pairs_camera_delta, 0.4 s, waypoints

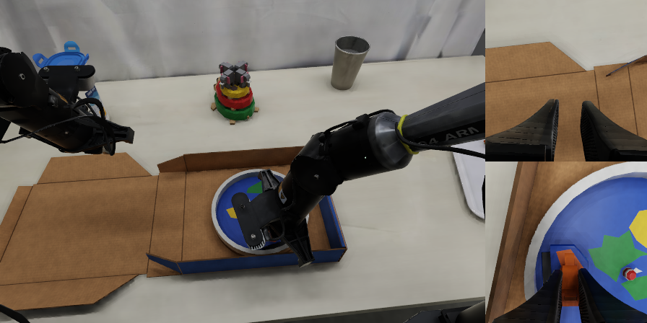R 51 124 542, -20 57 80, -34 -80 49, 11. L -242 -26 519, 4 26 96, 100 5 -6, 18. Camera 548, -2 -63 -78

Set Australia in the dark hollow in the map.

R: position x=+10 y=+0 z=+3 rotation rx=-0.3 ry=+0.7 rz=-0.3 grip=-11 | L: position x=+0 y=-1 z=+0 rotation rx=+0.1 ry=+0.2 rz=+0.2 grip=-1
